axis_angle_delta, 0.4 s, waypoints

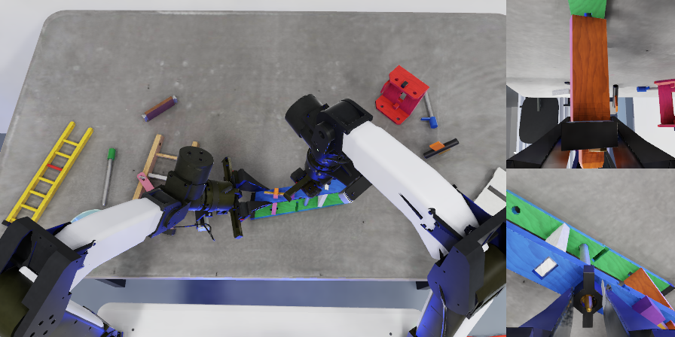R 302 -97 120, -2 3 -100, -65 76 4, 18. L 283 -5 100, 16 -85 -49, 98 18 1, 26. Camera 13 15 839, 41 1 -91, 2 -100 0

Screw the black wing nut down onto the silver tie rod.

right position: 0.0 0.0 0.0; rotation: -0.78 -0.45 -0.42 0.2; gripper: 3.6
left position: 0.0 0.0 0.0; rotation: 0.71 -0.69 -0.17 0.1; gripper: 0.0
